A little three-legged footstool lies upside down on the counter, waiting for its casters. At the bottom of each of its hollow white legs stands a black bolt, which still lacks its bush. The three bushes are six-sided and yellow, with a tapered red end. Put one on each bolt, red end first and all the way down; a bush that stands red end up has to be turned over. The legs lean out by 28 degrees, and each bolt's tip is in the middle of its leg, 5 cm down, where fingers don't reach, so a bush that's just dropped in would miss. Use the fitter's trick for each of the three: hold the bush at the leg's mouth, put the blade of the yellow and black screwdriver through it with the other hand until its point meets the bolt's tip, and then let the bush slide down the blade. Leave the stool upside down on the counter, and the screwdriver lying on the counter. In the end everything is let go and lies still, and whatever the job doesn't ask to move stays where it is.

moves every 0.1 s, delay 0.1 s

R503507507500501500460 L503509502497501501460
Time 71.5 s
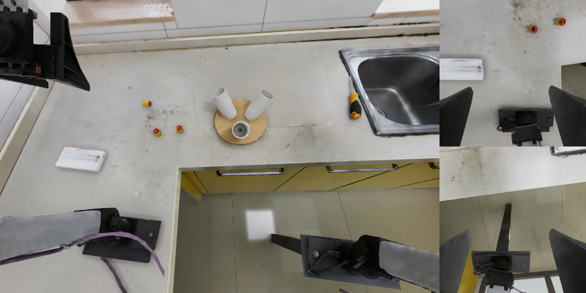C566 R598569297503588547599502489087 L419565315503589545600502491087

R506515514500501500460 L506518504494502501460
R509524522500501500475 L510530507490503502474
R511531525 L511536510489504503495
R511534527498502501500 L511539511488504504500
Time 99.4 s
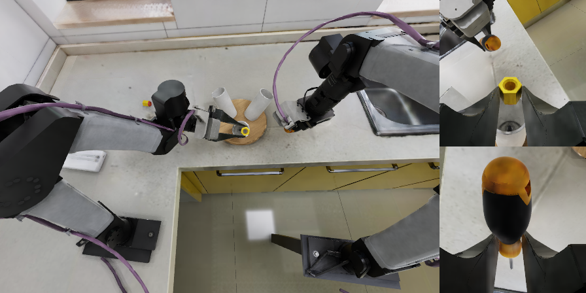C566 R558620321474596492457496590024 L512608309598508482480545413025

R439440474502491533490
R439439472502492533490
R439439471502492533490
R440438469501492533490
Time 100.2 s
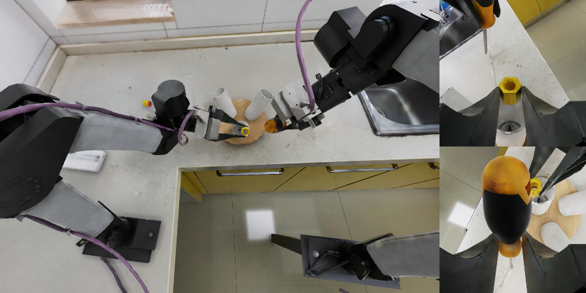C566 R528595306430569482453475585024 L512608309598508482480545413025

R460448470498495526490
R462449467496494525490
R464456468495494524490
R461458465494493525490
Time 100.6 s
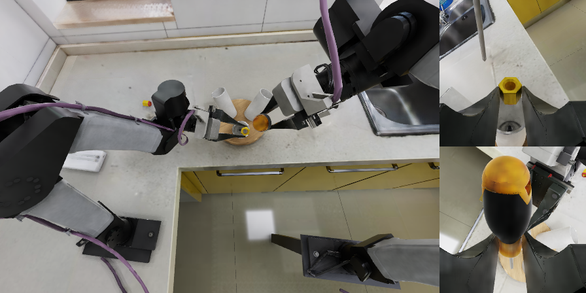C566 R515582300417551479456462582024 L512608309598508482480545413025

R473470468492494519490
R485483473490495512490
R493490480491496508490
R495490484495497506490
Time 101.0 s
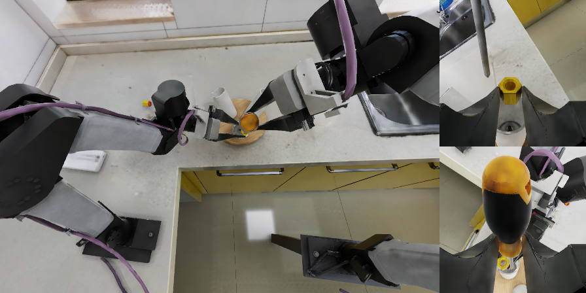C566 R507577296411538475460458581024 L512608309598508482480545413025

R495490485496497506490
R496491486497497505490
R496491485497497505490
R496490486498497505490
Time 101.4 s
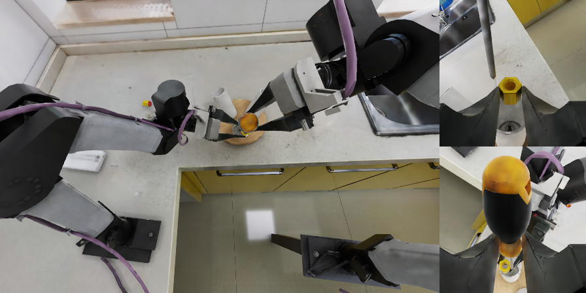C566 R507577296410536474460459582024 L512608309598508482480545413025

R497490487499497504490
R498491491500498503490
R499495495
R500499498
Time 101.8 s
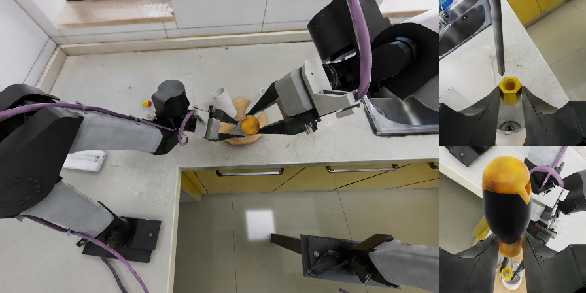C566 R506574293410532472460459582024 L512608309598508482480545413025

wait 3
R500504502 L498500502
R501506504 L497501504500500499490
R501510506 L495503506500501498490
R501512508 L494504506499501497490
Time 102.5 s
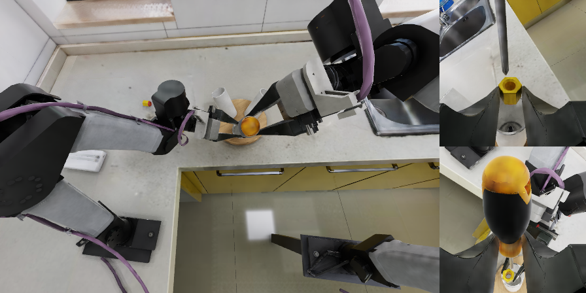C566 R506575292410532471460459582024 L513608309598507482480547414025

R501513509 L493504505498501498490
R500512510 L492504505496500500490
R500514512 L493504503496500500490
R501515512 L493503504497500500490
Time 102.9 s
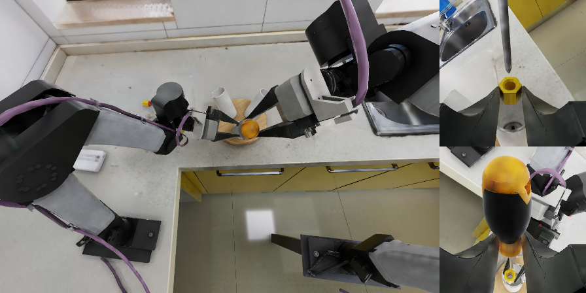C566 R506576292410532471459458581024 L512609310598505480480549415025

R501515512 L494504504496500500490
R501513512 L494503504496499500490
R501512511 L495502503496499501490
R501511510 L495501503496499501490
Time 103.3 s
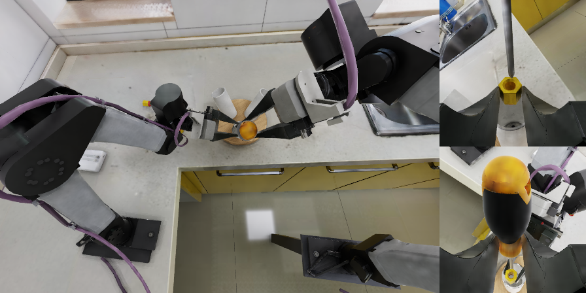C566 R506578293410532470459459581024 L512609310598503479480549415025

R501509510 L495501504497499501490
R501508510 L495501504497498501490
R501508510 L496501503
R501507509 L498501501
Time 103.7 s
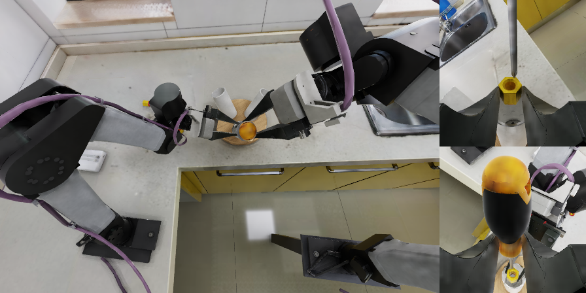C566 R505579293410532470458459581024 L511609311598503480480547414025

R501507509
R502506508
R501503505
R501501502
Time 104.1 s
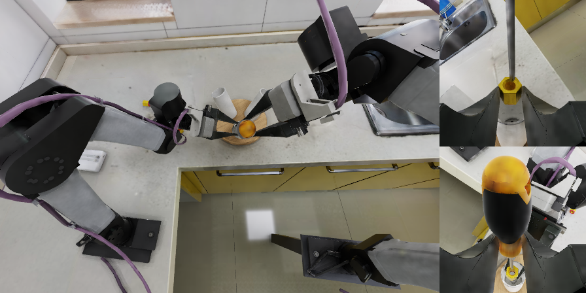C566 R506581295410532471459459581024 L511609311598503480480546414025

hold
hold
R500500501 L498499501
R500501501 L498499501
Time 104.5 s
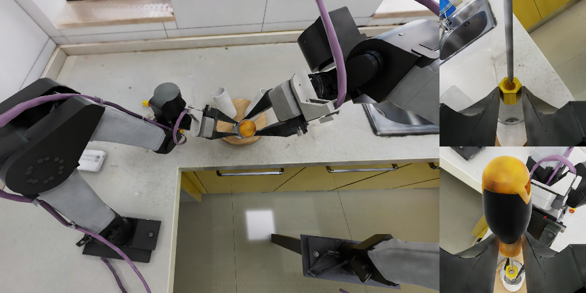C566 R506581295410532471459459581024 L511610311598504480481546413025

R501503503 L498498501
R501506504 L499498500
R501508505 L499498500
R500508504 L500498499
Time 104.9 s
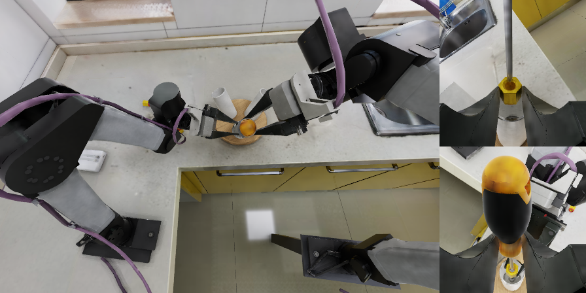C566 R506582296410532471459459581024 L510610312598504481481545413025

R500508503 L500498499
R500509503 L500498499
R500510503 L500498499
R501510504 L500498499
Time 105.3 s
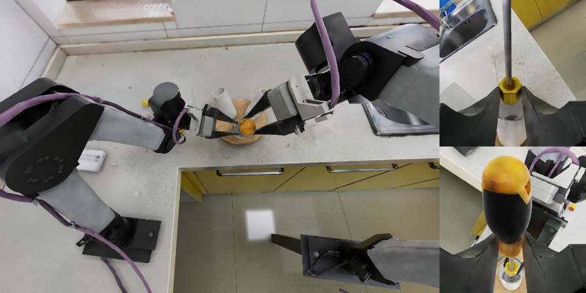C566 R506584298410532471459458581024 L510610312598504481481545413025

R501510504 L500498499
R500509504 L500498499
R500509503 L500498499
R500509503 L500498499
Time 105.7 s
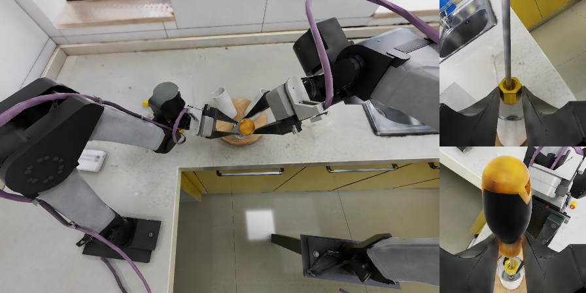C566 R506586299410532471459458581024 L510610312598504481481546413025

R501510503
R500510503
R500510503
R500510503
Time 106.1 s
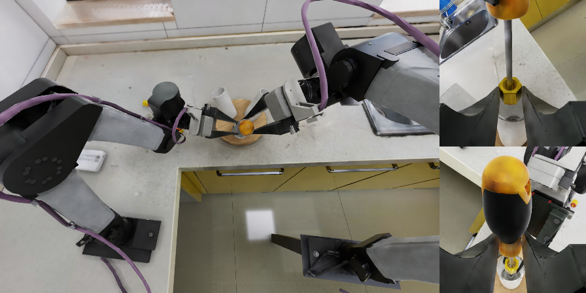C566 R506589300410532471459458581024 L510609312598504481481546413025

R501509503
R501510503
R500510503
R500510503
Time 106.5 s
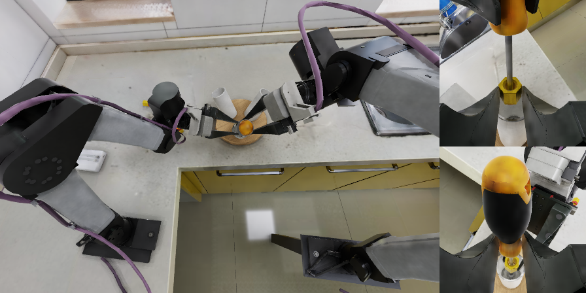C566 R506591302410532471459458581024 L510609312598504481481546413025

R500510503
R501510504
R501509503
R500509503
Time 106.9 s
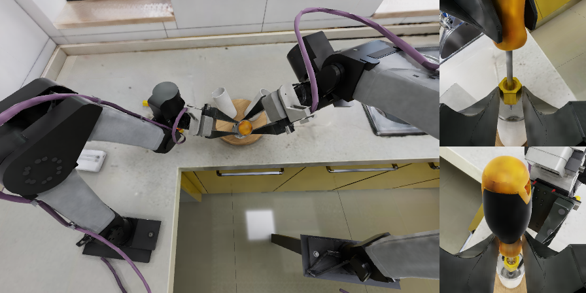C566 R506594303410532471459458581024 L510609312598504481481546413025

R500509503
R500510503
R501511503
R500510503
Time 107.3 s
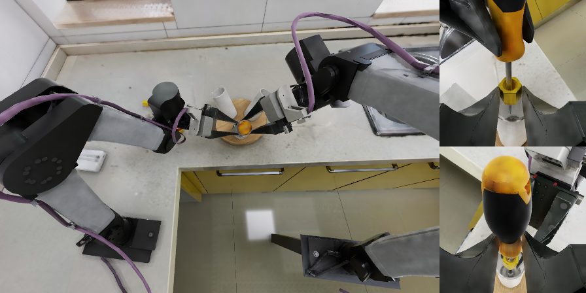C566 R506596304410532471459458581024 L510609312598504480481546413025

R500509503
R500508502
R500508502
R500506501
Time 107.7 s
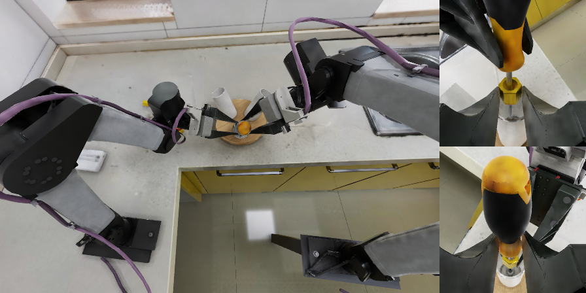C566 R506598306410532471459458581024 L510609312598504480481546413025

R501505500
R501503499
R500503499
R500503498
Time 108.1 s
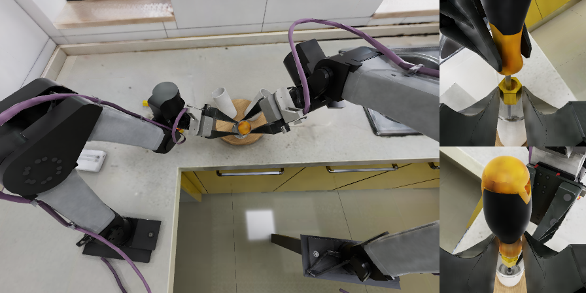C566 R507599306410532471459458581024 L510609312598504480481546413025

R500503498
R500502499
hold
hold
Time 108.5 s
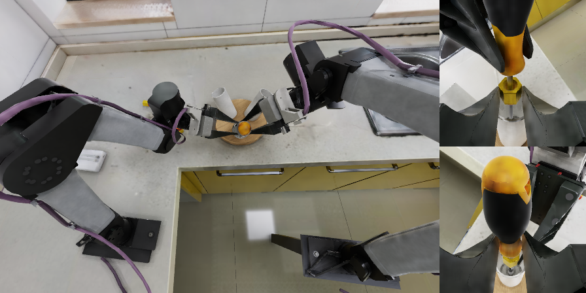C566 R507599306410532471459458581024 L510609312598504480481546413025

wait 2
R499501498
R498502498
R499503500
R501502502
R501502502
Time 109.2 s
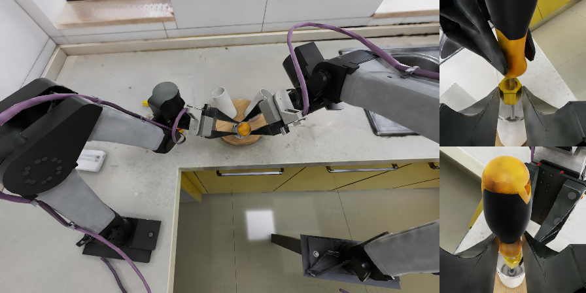C566 R507600306410532471459458581024 L510609312598504480481546413025

R501502502
R501502502
R501502502
R501502503 L500500500501500500514
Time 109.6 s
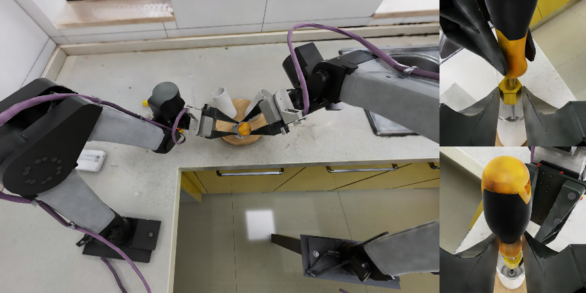C566 R506600306410531471459458581024 L510609312598504480481546413025

R501502502 L500500500501500500514
R501502503 L500500500500500500512
R501502503
R501502503
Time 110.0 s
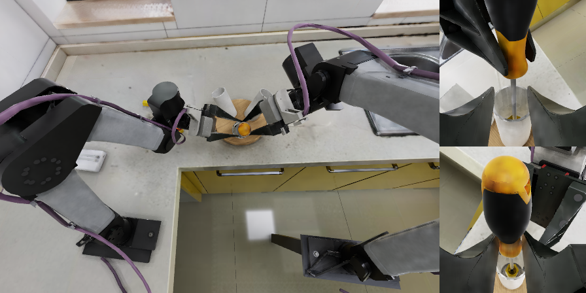C566 R506600306410531471459458581024 L510609312598504480481547414037

R500502503
R500502503
R501502502
R500501500
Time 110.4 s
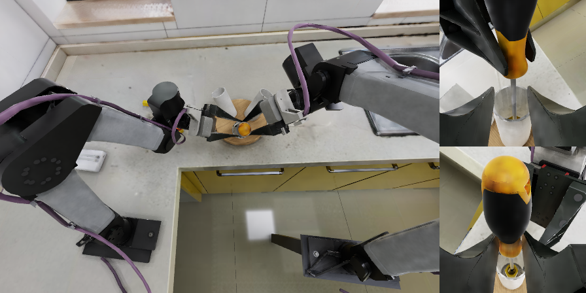C566 R506600306410531470459458581024 L510609312598504480481547414037

R499500499
R499499498
R499498498
R500498498
R500498498
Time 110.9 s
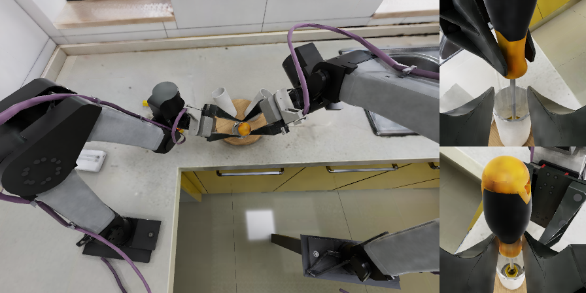C566 R506600306409531470459459582024 L510609312598504480481546414037

R500498498
R500498498
R500498498
R500499498
hold
R501499498
R501500498
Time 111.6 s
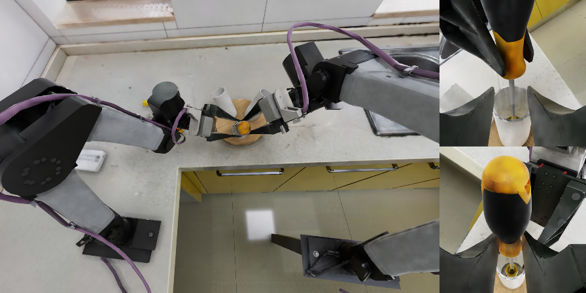C566 R506600306409531471460459582024 L510609312598504480481546413037

R500500498
R500499497
R499499497
R497494497500498504490
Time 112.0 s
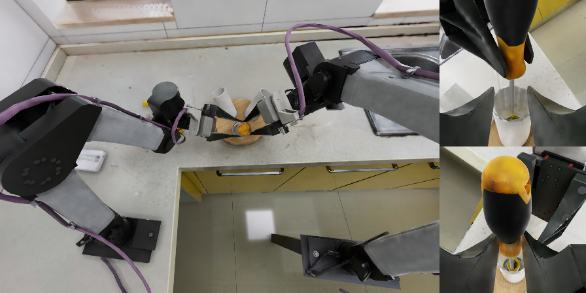C566 R508602306411535473459460582024 L510609312598504480481546413037

R496492497500498504490
R496492497500498504490
R497492498500498504490
R497493498500498503490
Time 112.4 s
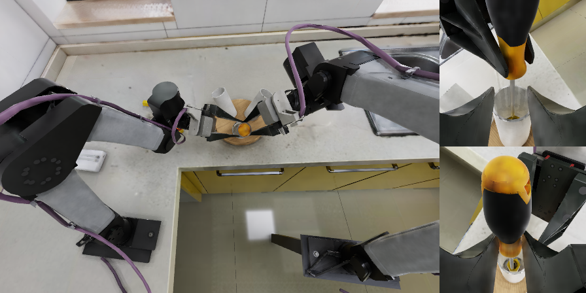C566 R507601306410535472459459582024 L510609312598504480481546413037

R498494500
R498496502
R498496503
R498498503
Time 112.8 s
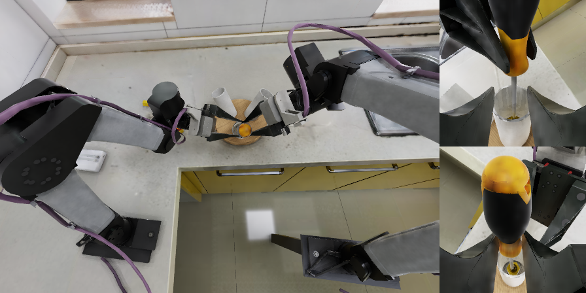C566 R507600306410532471459458581024 L510609312598504480481546413037

hold
hold
R500503500
R500503500
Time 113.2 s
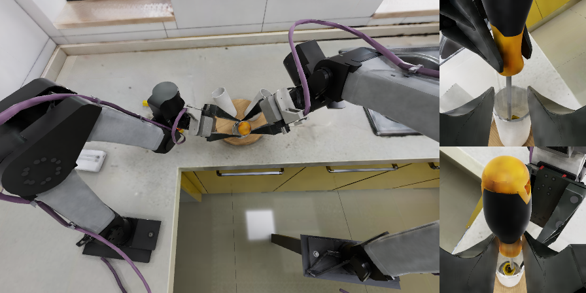C566 R507599306410532471459457580024 L510609312598504480481546413037

R500503500
R500500498 L494500501
R500496497 L488499502
R500488492 L480487502
R500479489 L475474503
R500474487 L481457501504501498506
R500469488 L489447500506502497506
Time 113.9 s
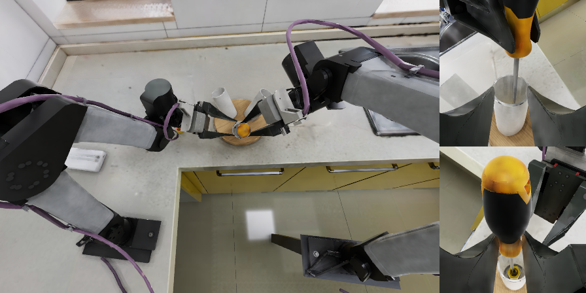C566 R506598304410532470458460581024 L504607313598505481481542411038

R501471489 L496446499505502498500
R502479492 L498453504507501497500
R502473489501502500490 L499453506509500496500
R502465485500503500490 L499456505507500497500
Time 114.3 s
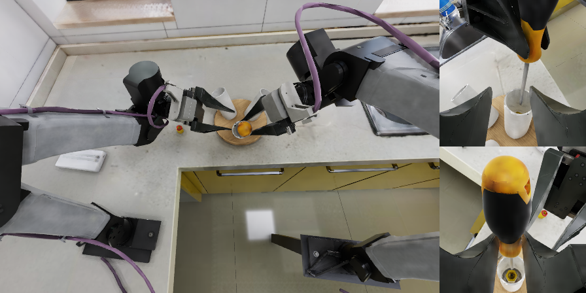C566 R506591301410532470458459581024 L503595311598505480480541411042

R508462493498507503490 L499464505494499500500
R515465505495512504490 L499471505483499502500
R521476519489516506490 L498481504463499507500
R527485526484519507490 L497486504447499511500
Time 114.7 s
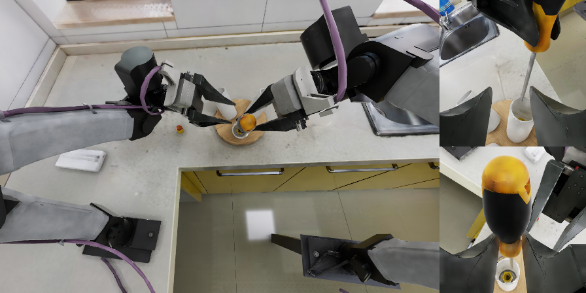C566 R507580300407528475465456583024 L503589312598504479479531407042

R530492525479520508490 L498489504437499513500
R530495521475520508490 L498493503431499515500
R530496519472520508490 L498493502429499515500
R530497518469520508490 L498490502429499515500
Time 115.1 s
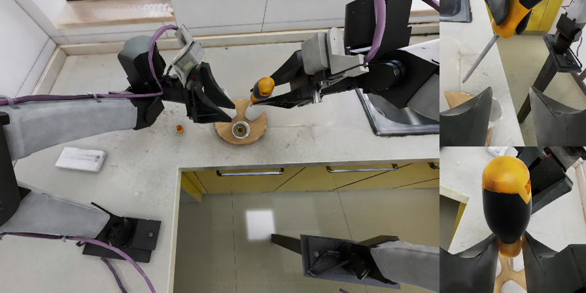C566 R514575313401515493487457589024 L503588312597505478480470407042

R530500519467520509490 L498489502429499515500
R530502521467521509490 L498488503429499515500
R530503523466522510490 L498488504437499513500
R530502527468523510490 L498488505445499512500
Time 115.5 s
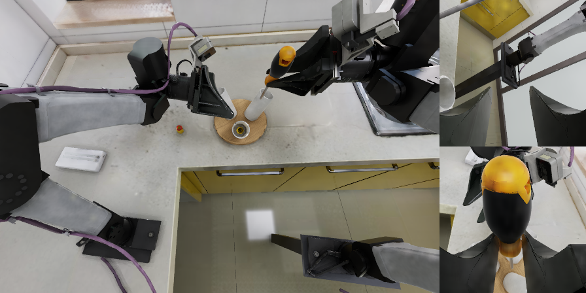C566 R522571322400504509507472596024 L503589311597504476491414450042

R531505532469525511490 L498489512462496508500
R531510537471526511490 L499491520477494505500
R532514541472527512490 L499494535484489505500
R532515542474527512490 L499497547487484506500
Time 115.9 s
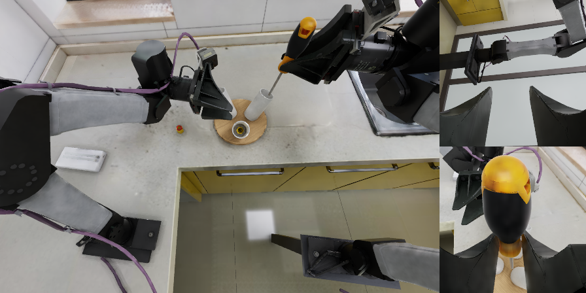C566 R530568329403498525525493596024 L502588312597504477501401489042

R526513533480522509490 L499497541493485504500
R526510533482522509490 L498498543496484504500
R529506535484523510490 L497501546493483505500
R527504532488521508490 L497500542495485505500
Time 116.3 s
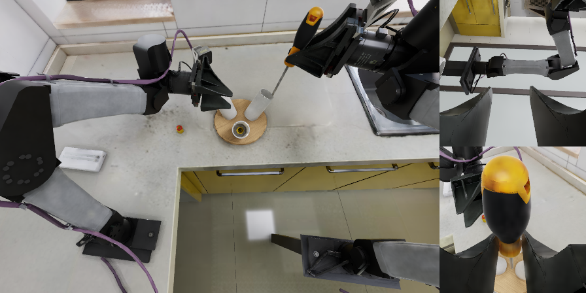C566 R535571336409498541540514591024 L502590322599508489509400504042

R529500535488523509490 L494502544495483506500
R531496538489524509490 L492503547494482507500
R528495534491521508490 L492502541497485505500
R531495536490523508490 L489505543497484506500
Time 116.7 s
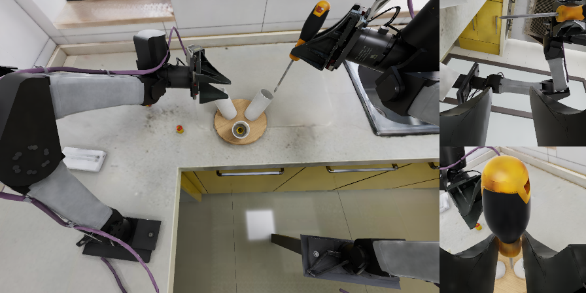C566 R540573343416498554552528581024 L500592333599516503515403517042

R533496538489524509490 L487507544494483508500
R530495533492522507490 L488504538496486506500
R530498532492521507490 L485505540497484507500
R528500531492521507490 L482508542494483508500
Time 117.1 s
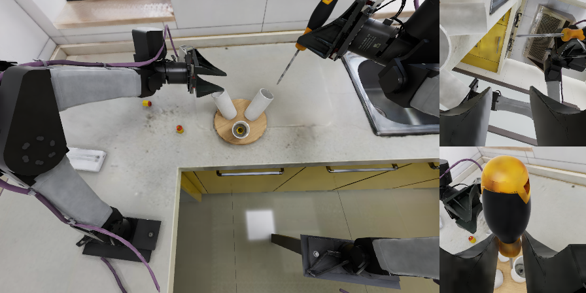C566 R545573350425500566561540569024 L497596343596524515519406528042

R526500527494518506490 L484506536496486507500
R520503520497515505490 L481508538495485508500
R514504514499512503490 L478510538494484510500
R512503511499510502490 L481506533496487508500
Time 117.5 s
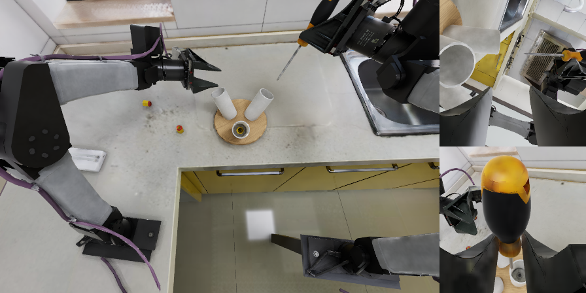C566 R548574355432501573565546560024 L492601351590535525523412541042

R513505509499509502490 L477508534496486509500
R513505508499508501490 L473511534494485510500
R512505508499508501490 L477508530497487508500
R512505507499508501490 L473510530496486510500
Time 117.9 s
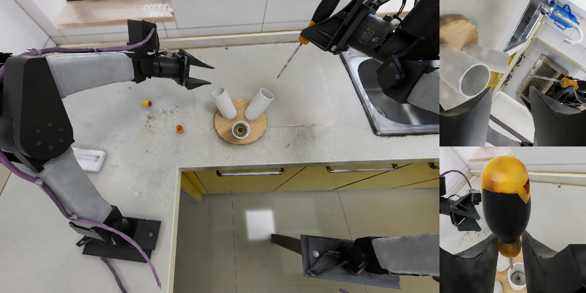C566 R548573356433500575566547559024 L486605358582547532525419553042

R512506507499508501490 L469512529493485511500
R510506506499506501490 L474508525496488509500
R507507504498504501490 L469510525495487510500
R504506502498502500490 L466513524492486512500
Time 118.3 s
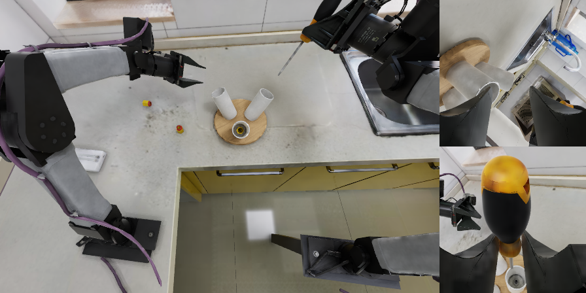C566 R550573357437500577568547556024 L479610363573558536526427564042

R502504500 L472509522495489510500
R502502499 L467510521495488511500
R501502499 L463512518493487513500
L468509517495489510500
